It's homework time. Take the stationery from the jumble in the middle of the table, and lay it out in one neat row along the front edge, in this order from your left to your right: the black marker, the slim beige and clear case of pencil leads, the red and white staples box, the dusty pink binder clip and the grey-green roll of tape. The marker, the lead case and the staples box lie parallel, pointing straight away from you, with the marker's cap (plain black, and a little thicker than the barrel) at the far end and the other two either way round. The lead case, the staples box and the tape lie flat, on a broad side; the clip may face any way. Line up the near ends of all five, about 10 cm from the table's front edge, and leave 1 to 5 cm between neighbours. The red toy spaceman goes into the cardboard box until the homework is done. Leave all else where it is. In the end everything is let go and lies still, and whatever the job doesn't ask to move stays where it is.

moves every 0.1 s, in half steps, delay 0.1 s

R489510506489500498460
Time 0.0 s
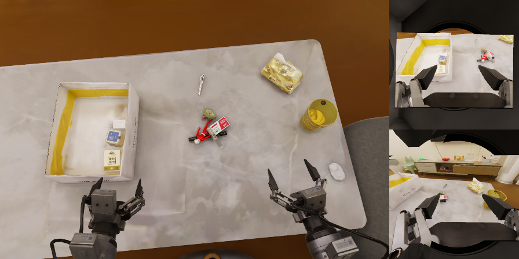C574 R557683282475529592596500526099e598657126 L452684272503558582600500496099e399646138

R480522513479498497460
R468520521479496497460e522534563
R463526527477496497460e525538576
R457530528474496495467
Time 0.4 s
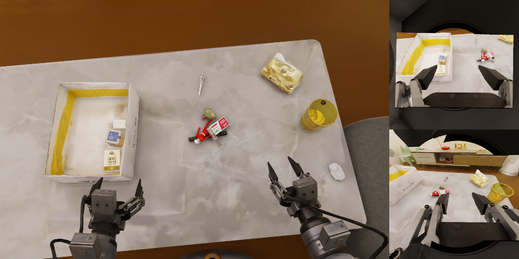C574 R553689285475544586596502527051e601661135 L452684272503558582600500496099e399646138

R459532527474496493480
R459530527476496495493e662474675
R462538525475492489500
R460540523475490489500
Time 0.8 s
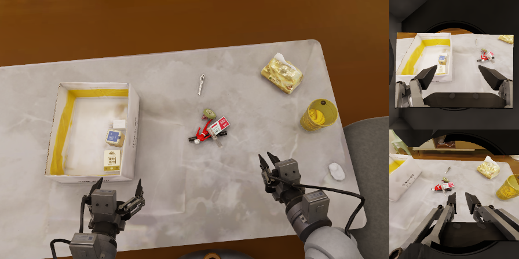C574 R545696290475560576596505528024e618662162 L452684272503558582600500496099e399646138

R461538527475492489500e556454668
R465538528477492489500e531452659
R466536530477490489500
R467538528477490489500
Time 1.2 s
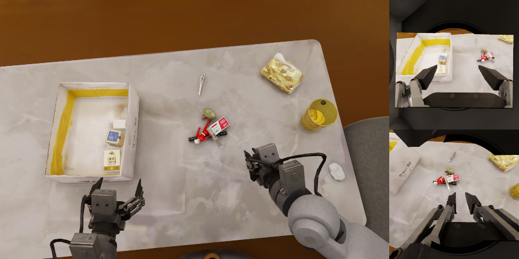C574 R537704294475575561594506533024e629653195 L452684272503558582600500496099e399646138

R470536531479490488500
R472538531479488488500e484434624
R472538531479488488500e478426622
R472538531483486487500
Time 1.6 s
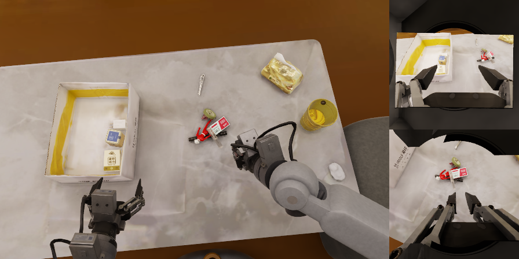C574 R529711299475586545592506539024e626642220 L452684272503558582600500496099e399646138

R472534529487484488500
R483526518490490492500e473446565
R492520518494490493500e477450552
R487520515496488493500
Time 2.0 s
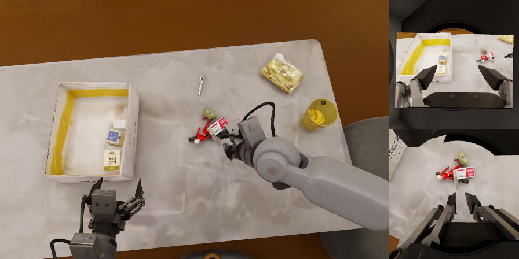C574 R524717303477591534588505547024e620631237 L452684272503558582600500496099e399646138

R487518513496488493500
R488514509497490497500e479466533
R496510509499494496500
R495510507499494496500
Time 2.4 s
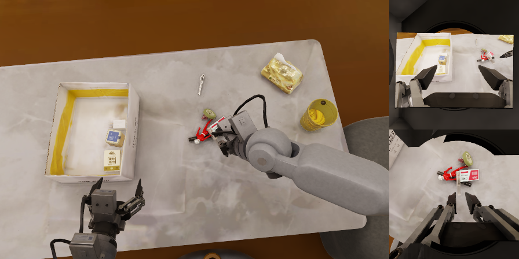C574 R521720305477592531584503554024e616624244 L452684272503558582600500496099e399646138

R491510504499490496500e481470525
R492510508501490496500e480460529
R494508510503490495500
R497506505502494498500
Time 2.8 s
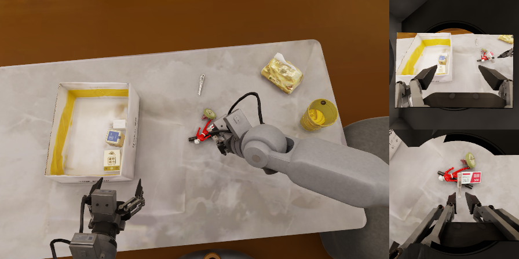C574 R519722306478593529581501559024e613619248 L452684272503558582600500496099e399646138

Re492480512
Re494480511
hold
hold
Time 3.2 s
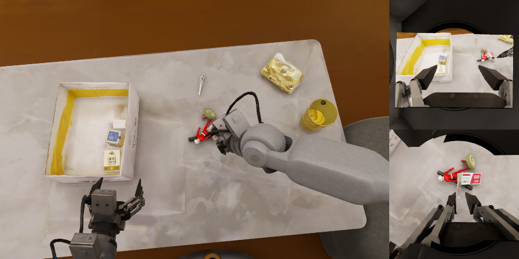C574 R519722307478593529580500560024e611616250 L452684272503558582600500496099e399646138

hold
hold
hold
hold
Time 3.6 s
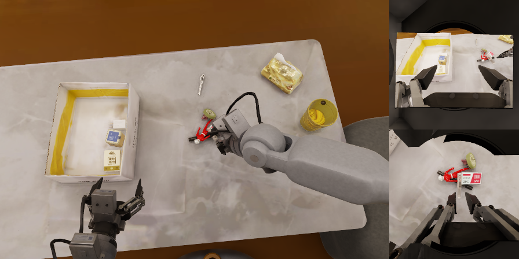C574 R519722307478593529580500560024e611616250 L452684272503558582600500496099e399646138

hold
R497516505
R493530508
R494542510e469494517
R494546510e462490523
R499540515
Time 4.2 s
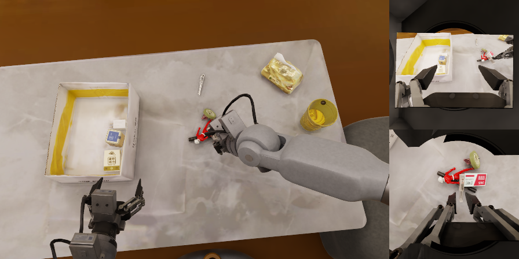C574 R516728308477593529580501560024e607617252 L452684272503558582600500496099e399646138

R501536512
R500526508
R501520504e477482515
R500510502500500498475e481478515
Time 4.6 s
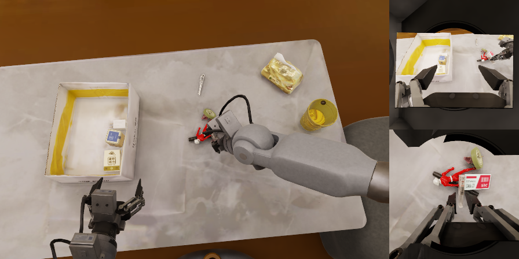C574 R516734310477593529580501560024e602617254 L452684272503558582600500496099e399646138

R505502503501498496475
R504500501500500498486
R504502499500500500490
R502500500500500500490
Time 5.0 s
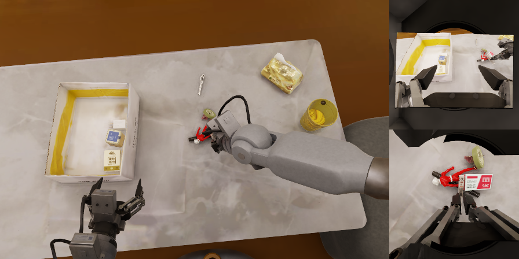C574 R516735311478593529580500560010e600615256 L452684272503558582600500496099e399646138

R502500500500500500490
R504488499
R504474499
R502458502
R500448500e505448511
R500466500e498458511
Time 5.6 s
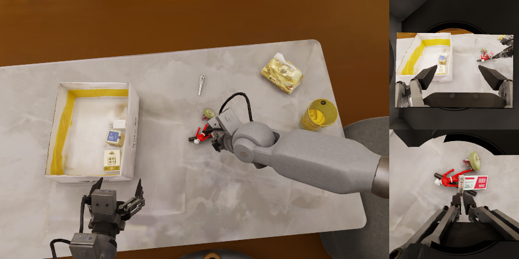C574 R516729310478593529580501560006e602612256 L452684272503558582600500496099e399646138

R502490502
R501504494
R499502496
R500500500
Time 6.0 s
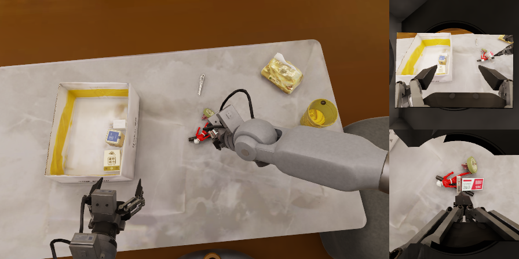C574 R516726311478593529580500560000e602607257 L452684272503558582600500496099e399646138

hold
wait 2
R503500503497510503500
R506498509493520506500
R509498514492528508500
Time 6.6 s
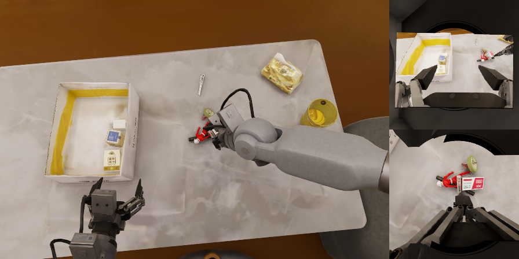C574 R516726311478593528583503556000e602607257 L452684272503558582600500496099e399646138

R512498516490534508500e500496500
R511498514488534509540e497494503
R512496518490534508540
R510498516490536508540
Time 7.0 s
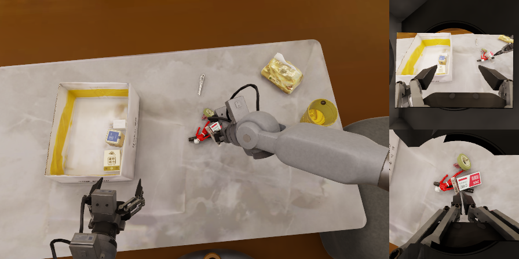C574 R517726313478594525593513535018e602608257 L452684272503558582600500496099e399646138

R509500514488536509521
R511498514487534507509
R514498517489536506500
R512498516489536506500
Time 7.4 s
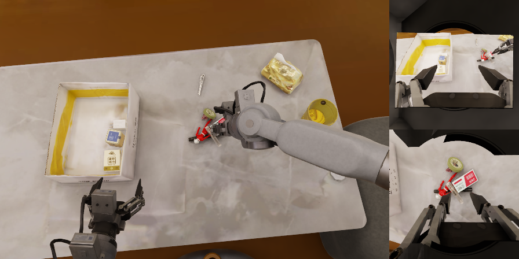C574 R519725315478595522598520508048e602610256 L452684272503558582600500496099e399646138

R511500512487536507500
R511498514489536506500
R511498514489536506500e507540486
R509498512487536507500e506550482
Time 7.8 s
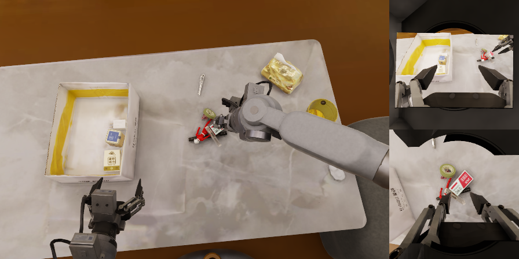C574 R520725318479596519595524481048e602613255 L452684272503558582600500496099e399646138

R509500512487538507500
R510498516489536506500
R507498513489536506500e497546484
R508500510487536505500e494556481
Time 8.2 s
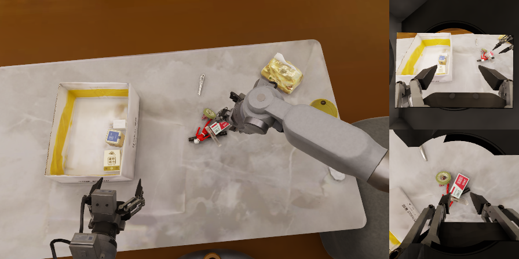C574 R523724321480597516586525455048e602620253 L452684272503558582600500496099e399646138

R504500509485536507500
R505496513487538505500
R509498512489538505500e485540487
R506500511491528504500e486546483
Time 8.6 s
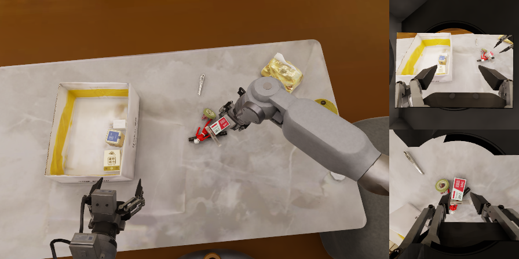C574 R524724323480597512569523432048e600627251 L452684272503558582600500496099e399646138

R506502509491524504500
R504498507496514501500
Re497512495
Re499510494
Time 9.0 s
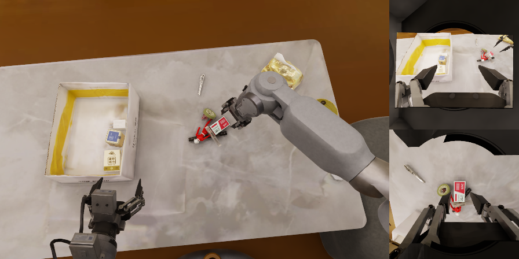C574 R525724325480597511559520422048e598632249 L452684272503558582600500496099e399646138

hold
hold
hold
R496516501
R495532503
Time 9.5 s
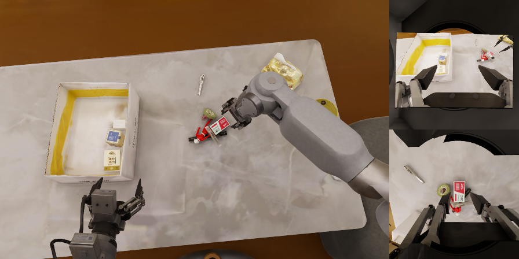C574 R525724325480597510559521422048e597634248 L452684272503558582600500496099e399646138

R497544505e468540487
R499550504e463546482
R492546500
R495538503
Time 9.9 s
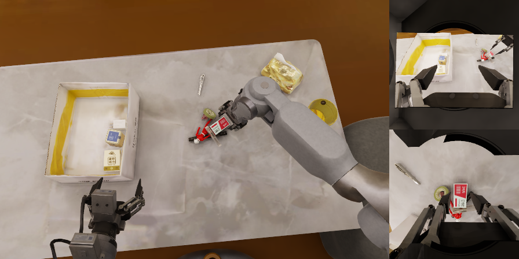C574 R523732325480597510560521422048e592640247 L452684272503558582600500496099e399646138

R499526504
R502518502e484520491
R504510501500500500475e490518490
R499504496498502502475
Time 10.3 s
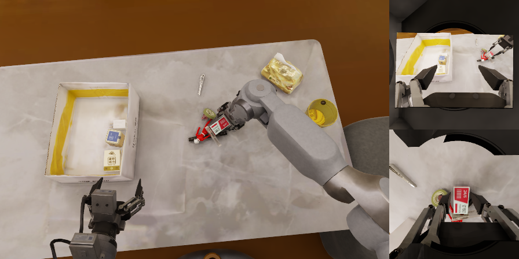C574 R523737326480597511560521422045e588642246 L452684272503558582600500496099e399646138

R502500500500500500483
R502500502500500500488
R504500501500500500488
R504500501500500500488
R507490505
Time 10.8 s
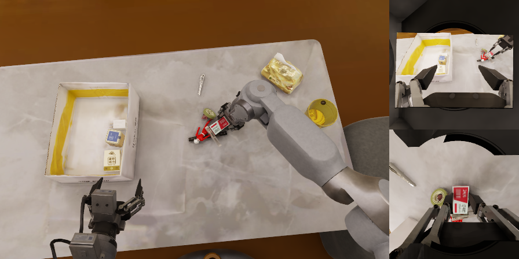C574 R522737326479597510559521422036e588643245 L452684272503558582600500496099e399646138

R512478508
R510458508
R506442507
R501460506
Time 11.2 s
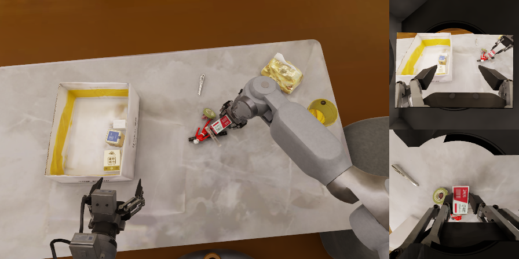C574 R524732326480597509560520422036e590642246 L452684272503558582600500496099e399646138

R501484506e497504497
Re495508495
hold
hold
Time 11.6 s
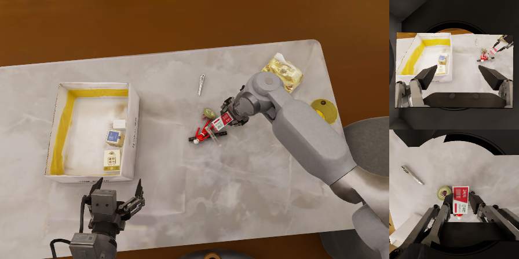C574 R524728327479597510559521422036e591642245 L452684272503558582600500496099e399646138

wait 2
R497498484501492496490
R494492471503482493490
R490490455505476493490
R492492446507478492490
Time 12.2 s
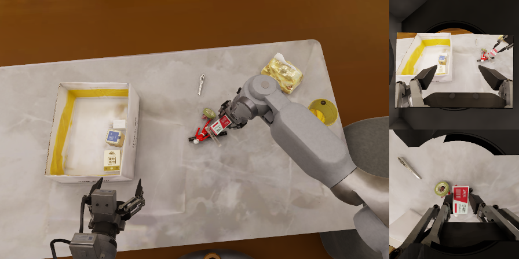C574 R523727323481598510566520428036e593642245 L452684272503558582600500496099e399646138

R487496439505476493490
R487496439505476495490
R489498441505476495490
R491500439503476493490
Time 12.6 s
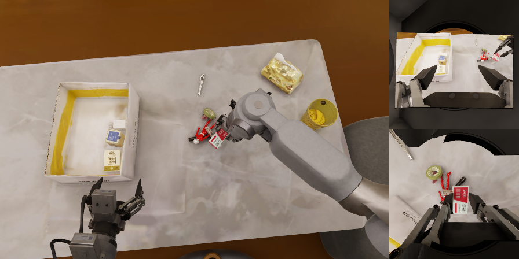C574 R520726311484598511578519440036e598643242 L452684272503558582600500496099e399646138

R487500439503476493490
R489500441505478493490e518488500
R489502441503478493490e519484504
R489500443503476493490
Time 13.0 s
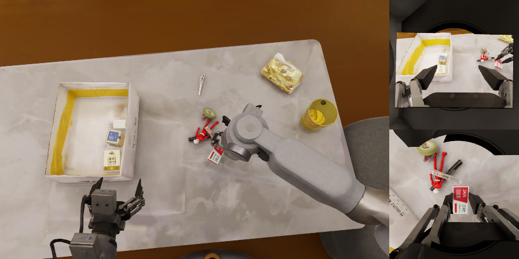C574 R518727299487599511587516454036e602643240 L452684272503558582600500496099e399646138

R489500443503476493490
R489502441502476491490
R489502439502476491490
R489502439503476493490e508482508
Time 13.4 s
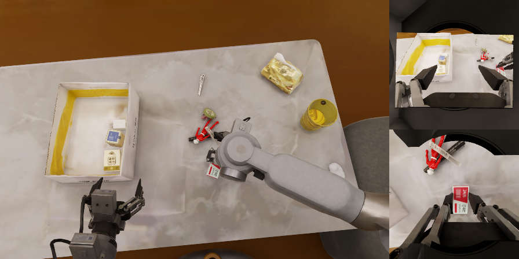C574 R516727288491599511595512470036e603642240 L452684272503558582600500496099e399646138

R488504437503476493490e507480513
R491504443503478493490
R491508443501478494490
R489512443501476494490
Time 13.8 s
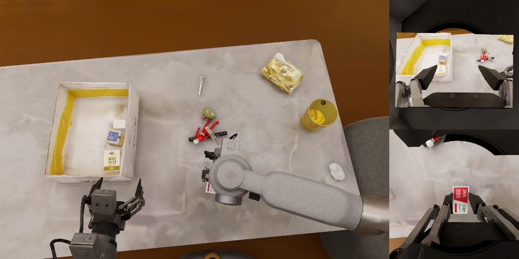C574 R513728276494599511599507486036e604640242 L452684272503558582600500496099e399646138

R489522449501478494490e487488515
R492526457501482494490e486484520
R498520474501486494490
R497522486501486496490
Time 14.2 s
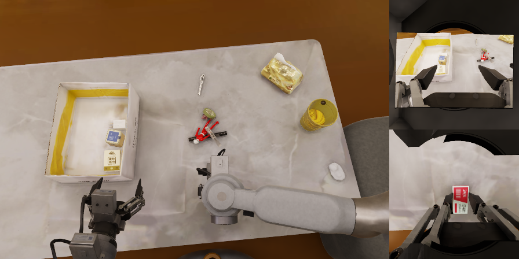C574 R511732266497599511600503500036e602639244 L452684272503558582600500496099e399646138

R499522496502488498490
R504520499499492496490e491484514
R502518500499492496490e489482517
R501512504502494498490
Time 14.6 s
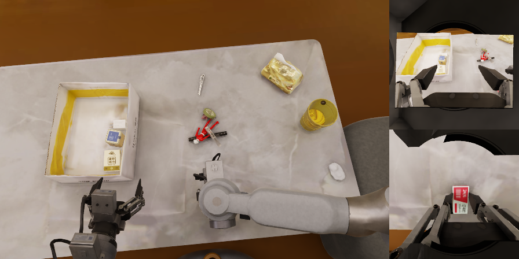C574 R511736264498599510600501508036e600638245 L452684272503558582600500496099e399646138

R502514502
R502514500
R502516498e495490507
R502510498500500500515e496488509
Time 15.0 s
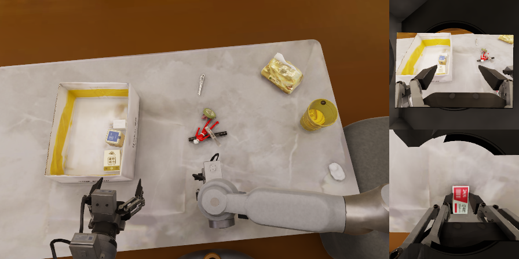C574 R511738265499599511599500510036e598637246 L452684272503558582600500496099e399646138

R503502503502500500515
R503500503500500500512
hold
hold
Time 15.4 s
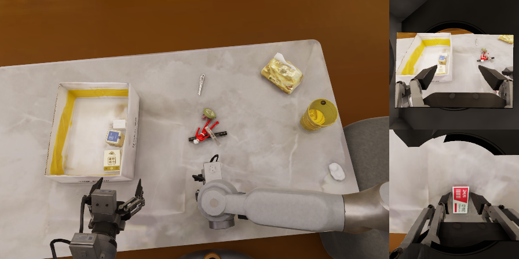C574 R511739265498599511599500511049e598636247 L452684272503558582600500496099e399646138

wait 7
R500484500
R500468500
R495454507502492502474
R495448513505486505474
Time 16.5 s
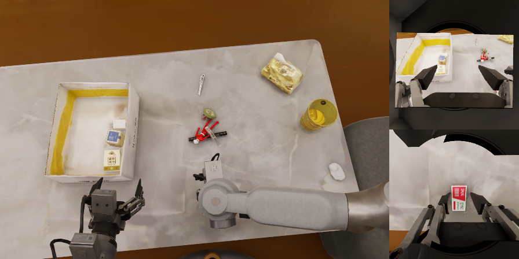C574 R511735265499599511599500512046e599634248 L452684272503558582600500496099e399646138

R498454529507484505482
R501464541507484505495e515462513
R501472549507486505500e513464512
R505480552507484503500
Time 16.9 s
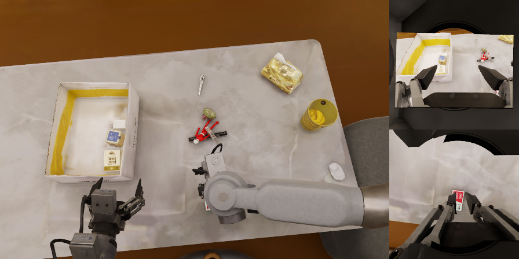C574 R511727271494599514597503523024e602628250 L452684272503558582600500496099e399646138

R505486552507484503500
R506488556507486503500
R506492556507486503500
R507492558507486503500
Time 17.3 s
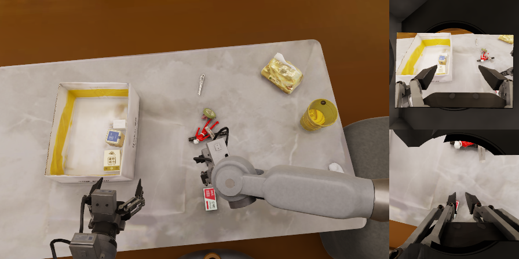C574 R512724281489598518594504535024e604623251 L452684272503558582600500496099e399646138

R508494556507486503500
R508492556509486502500e501460514
R508494556509486502500e496454517
R509492559508484500500
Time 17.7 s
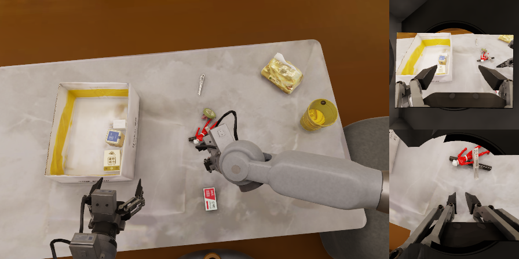C574 R512723292484597521589505545024e605618253 L452684272503558582600500496099e399646138

R508494556508486500500
R503494553509488502500
R503496530504492501500e487458517
R504496526504494499500e482450520
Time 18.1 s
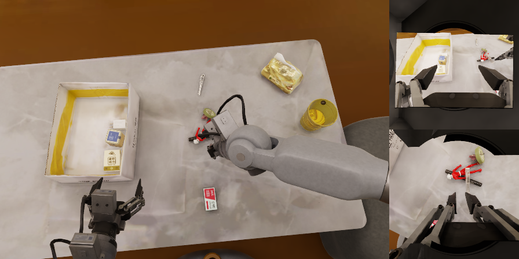C574 R513722302481595524584504554024e605613254 L452684272503558582600500496099e399646138

R503496530506490499500
R504498528506492501500
R503498522504494499500e484468512
R501498514e479460515
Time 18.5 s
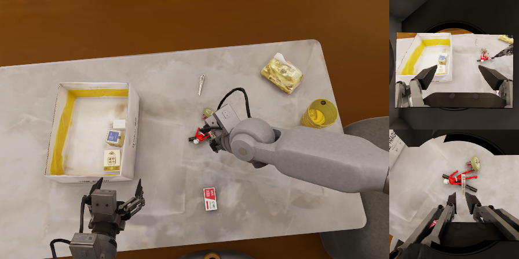C574 R514721307479594526581502558024e603606257 L452684272503558582600500496099e399646138

R502496518504494499500
R501500514504492501500
R500498516504492501500e485474507
R500498516506494501500e482466510
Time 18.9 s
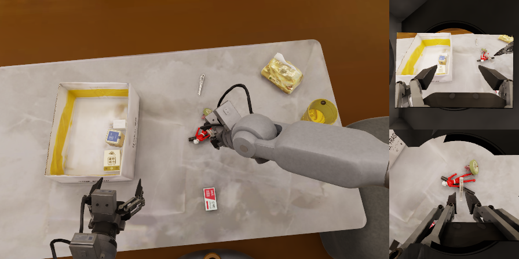C574 R514721310477594526578502562024e601601258 L452684272503558582600500496099e399646138

R501498512504496499500
hold
hold
hold
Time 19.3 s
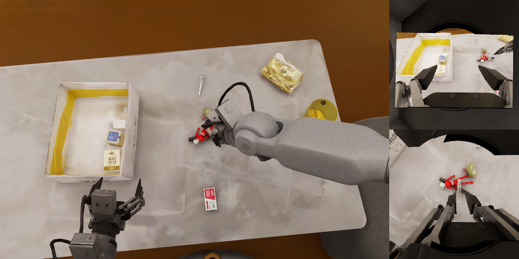C574 R515720312477593527577501563024e599598259 L452684272503558582600500496099e399646138

hold
hold
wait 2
R495514505
R492530510
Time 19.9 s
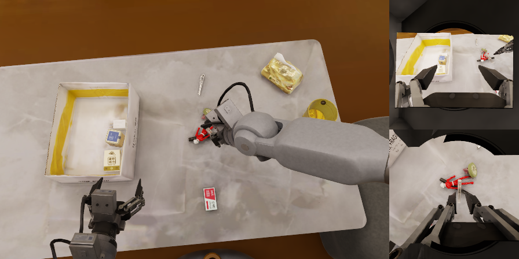C574 R514721312477593528577500564024e598598260 L452684272503558582600500496099e399646138

R492544510
R492548512e465516508
R492542512e463512508
R497536513
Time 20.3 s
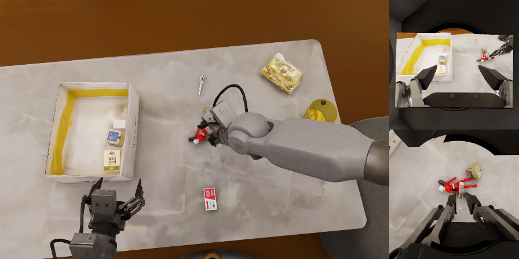C574 R512728314476593527577501564024e593602261 L452684272503558582600500496099e399646138

R500526510
R499518504
R498508502502500500475
R500506500500500500475
